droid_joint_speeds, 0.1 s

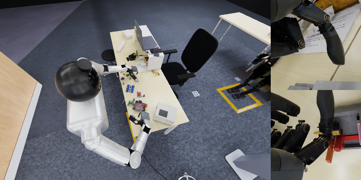R joints -42 -34 67 -82 30 26 -29, 322 -159 71, -31 13 -94, 39 92 0, 35, tips 22 90 50, 6 150 132, -22 87 78, -43 102 82, -63 120 75. L joints -30 24 -14 -57 -63 -27 0, 483 426 45, -1 14 -99, -100 -8 0, 62, tips 20 -57 57, 17 -157 142, -18 -101 59, -38 -117 63, -56 -130 67. Camera 177 -462 1081, 19 52 -83, 94 -34 0

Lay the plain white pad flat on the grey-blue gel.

[0.00, 0.00, 0.00, 0.00, 0.00, 0.00, 0.00, 0.61, 0.000, 0.000, 0.000, 0.000, 0.000, 0.000, 0.000, 0.000, 0.000, 0.000, 0.000, 0.000, 0.000, 0.000, 0.000, -0.02, -0.02, -0.02, 0.11, -0.02, 0.08, -0.03, 0.32, 0.000, 0.000, 0.000, 0.000, 0.000, 0.000, 0.000, 0.000, 0.000, 0.000, 0.000, 0.000, 0.000, 0.000, 0.000]
